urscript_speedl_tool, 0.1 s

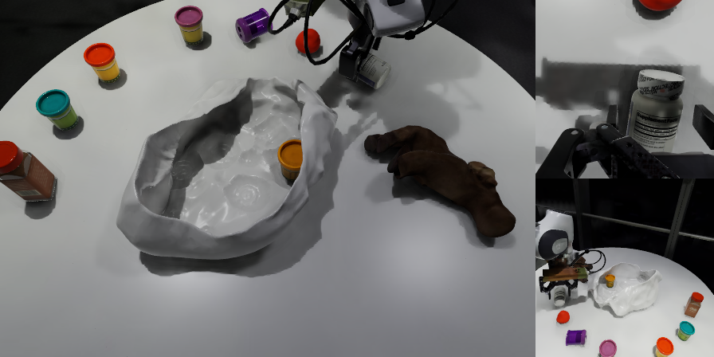R 166 532 504, 9 99 13, 54 -16 83, 69. Camera 563, 0 89 46, 100 0 0

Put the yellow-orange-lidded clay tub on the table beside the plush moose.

speedl(in_tool([0.005, 0.001, -0.203, 0.03, -0.14, -0.18]), a=5)
rq_move(44)
